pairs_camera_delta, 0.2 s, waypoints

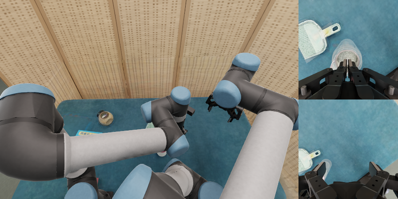R 321 71 704, 4 67 75, 74 48 -47, 85. L 129 171 797, 3 66 75, 75 49 -46, 3. Camera 910, -3 -66 -75

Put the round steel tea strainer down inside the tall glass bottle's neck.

R: position x=+0 y=+0 z=+0 | L: position x=-1 y=+0 z=+0 rotation rx=+0.0 ry=+0.0 rz=+0.0 grip=+14
